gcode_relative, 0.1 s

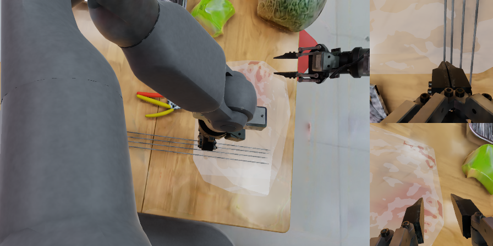R 533 -145 104, 11 67 -73, 87 29 40, 36. L 323 5 17, 0 -14 -99, -100 -7 1, 2. Camera 103 228 848, 29 -20 -94, 14 -96 25

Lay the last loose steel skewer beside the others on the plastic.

T1 G91 G1 X0.0 Y0.0 Z0.0 A0.0 B0.0 C0.0 S35.2
T2 G91 G1 X1.0 Y0.6 Z0.0 A0.2 B-0.2 C-0.2 S0.0
